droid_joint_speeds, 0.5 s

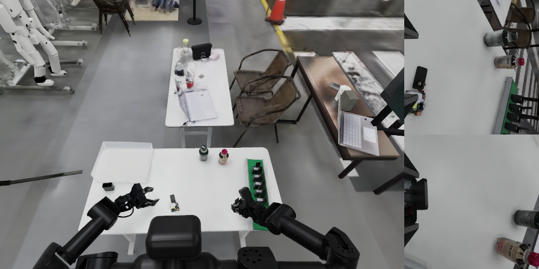R joints -54 -92 88 -128 -75 22 -9, 366 -298 146, 54 33 -77, 53 -85 1, 56. L joints -6 55 -31 -106 34 16 -27, 439 162 121, 45 -74 -51, -86 -51 0, 69. Camera -62 -56 1307, 62 -4 -78, -3 -100 3

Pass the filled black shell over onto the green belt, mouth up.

[0.06, -0.20, 0.13, 0.05, -0.32, -0.32, -0.29, 0.86, 0.30, 0.10, 0.25, 0.04, 0.24, -0.09, 0.35, 0.34]
